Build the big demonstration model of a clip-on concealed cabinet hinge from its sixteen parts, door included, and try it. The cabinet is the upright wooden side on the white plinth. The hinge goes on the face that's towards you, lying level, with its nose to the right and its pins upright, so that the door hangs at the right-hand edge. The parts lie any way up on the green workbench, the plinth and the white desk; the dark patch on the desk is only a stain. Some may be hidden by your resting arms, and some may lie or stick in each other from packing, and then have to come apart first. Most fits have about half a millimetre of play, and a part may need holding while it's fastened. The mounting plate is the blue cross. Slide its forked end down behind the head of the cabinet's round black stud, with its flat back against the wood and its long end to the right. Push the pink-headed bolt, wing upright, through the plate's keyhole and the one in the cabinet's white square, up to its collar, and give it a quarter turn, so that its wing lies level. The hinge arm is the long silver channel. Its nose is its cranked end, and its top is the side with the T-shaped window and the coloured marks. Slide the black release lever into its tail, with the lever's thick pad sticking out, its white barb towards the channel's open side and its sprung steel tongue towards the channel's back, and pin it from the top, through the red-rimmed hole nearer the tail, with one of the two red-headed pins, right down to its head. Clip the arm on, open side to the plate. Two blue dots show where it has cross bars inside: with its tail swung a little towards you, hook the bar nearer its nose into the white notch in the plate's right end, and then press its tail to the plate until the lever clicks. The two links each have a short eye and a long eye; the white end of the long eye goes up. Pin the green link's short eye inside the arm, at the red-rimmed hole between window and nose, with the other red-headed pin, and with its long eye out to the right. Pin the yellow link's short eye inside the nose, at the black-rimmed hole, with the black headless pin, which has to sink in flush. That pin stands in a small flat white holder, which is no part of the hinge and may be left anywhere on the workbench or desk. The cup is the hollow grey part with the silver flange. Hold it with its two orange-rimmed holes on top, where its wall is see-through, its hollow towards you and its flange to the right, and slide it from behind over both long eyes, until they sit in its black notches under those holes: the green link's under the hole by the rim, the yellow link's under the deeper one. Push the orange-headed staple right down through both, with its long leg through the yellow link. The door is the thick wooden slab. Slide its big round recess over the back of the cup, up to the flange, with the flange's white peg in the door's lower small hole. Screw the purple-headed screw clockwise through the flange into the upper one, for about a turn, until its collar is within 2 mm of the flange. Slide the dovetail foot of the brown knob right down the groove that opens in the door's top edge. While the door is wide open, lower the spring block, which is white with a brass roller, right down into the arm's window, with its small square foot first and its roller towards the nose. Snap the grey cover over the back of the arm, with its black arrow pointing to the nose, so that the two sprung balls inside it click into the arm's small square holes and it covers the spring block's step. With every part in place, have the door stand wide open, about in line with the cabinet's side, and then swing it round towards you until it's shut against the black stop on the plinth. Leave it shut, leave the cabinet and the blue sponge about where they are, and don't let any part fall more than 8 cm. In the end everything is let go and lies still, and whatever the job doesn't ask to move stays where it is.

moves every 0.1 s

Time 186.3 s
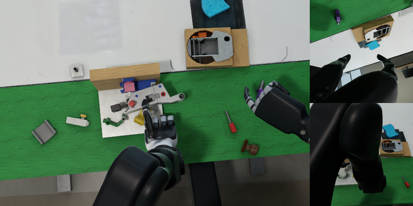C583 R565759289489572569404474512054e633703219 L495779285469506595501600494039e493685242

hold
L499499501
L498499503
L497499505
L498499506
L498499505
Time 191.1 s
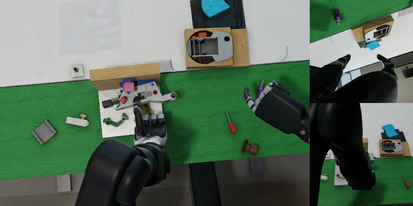C583 R565759289489572569404474512054e633703219 L489779286476506597501600494039e485684245

L493500504500510500490
L493500505500510500490
L494500506500510500490
L494500507500510500490e475501507
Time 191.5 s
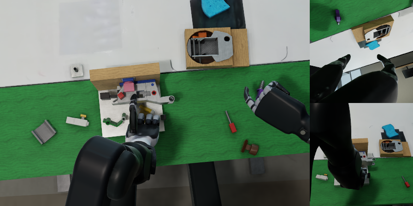C583 R565759289489572569404474512054e633703219 L488779288491507599499600493039e479684247

L494500506500510499490e472501507
L494500508500509499490
L500500500500500500490
L500500500500500500490
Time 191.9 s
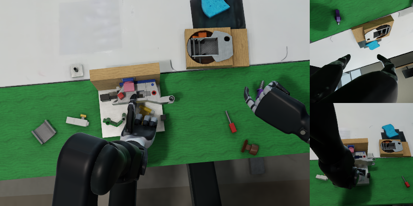C583 R565759289489572569404474512055e633703219 L488779288500508600500600492039e474684248

hold
hold
hold
L501500500500496500490
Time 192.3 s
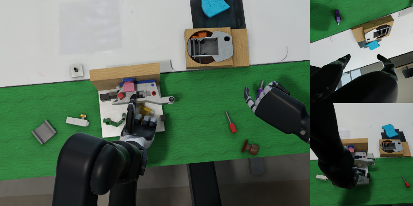C583 R565759289489572569404474512055e633703219 L488779288500508600500600492039e474684248

L502500498500492500490
L504500496500490501490
L504500495500491501490
L506500495500491500490
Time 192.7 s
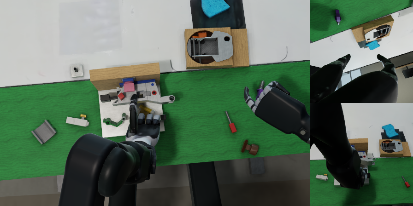C583 R565759289489572569404474512055e633703219 L488779288487507599501600493039e477684248

L506501493499491500490
L500500500500500500490
L500500500500500500490
hold
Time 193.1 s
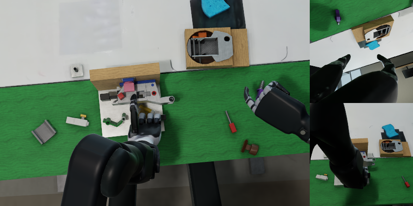C583 R565759289489572569404474512055e633703219 L488779288483507598502600493039e478685247

L502500498
L502500498
L503500498
L503500498
L502500498
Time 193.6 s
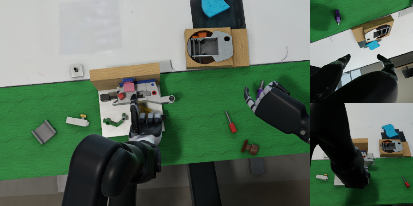C583 R565759289489572569404474512055e633703219 L488779288481507598502600493039e479685247

L502500498
L502500498
L502500498
L502500498
L502500499
L502500499
hold
hold
L501501500
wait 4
L501500500500500500520
L501500500500500500520
L500500500500500500516
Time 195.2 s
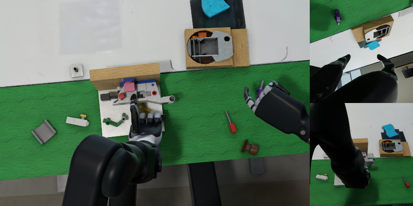C583 R565759289489572569404474512055e633703219 L488779288481507598502600493046e479685247

L501500500500501500506
hold
hold
hold
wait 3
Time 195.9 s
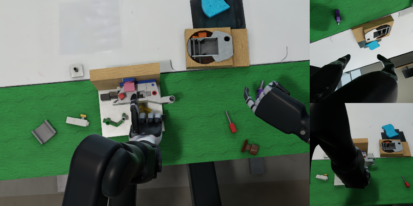C583 R565759289489572569404474512055e633703219 L488779288481507598502600493047e479685247

hold
L501501497
L501501494
L501501494
L501502493
L502502493
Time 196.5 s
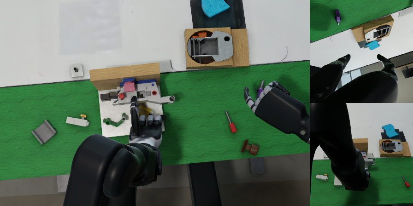C583 R565759289489572569404474512055e633703219 L488779286481506598501600494047e480685247

L502502493
L502502493
L502502492e508500497
L502502493e507499497
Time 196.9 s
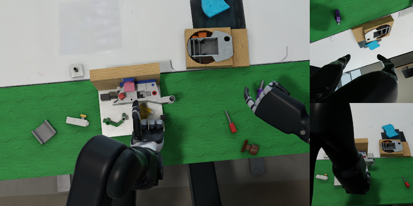C583 R565759289489572569404474512055e633703219 L490780283482507598502600493047e481685247

L501501493
L499500494
L500500494
L500500496
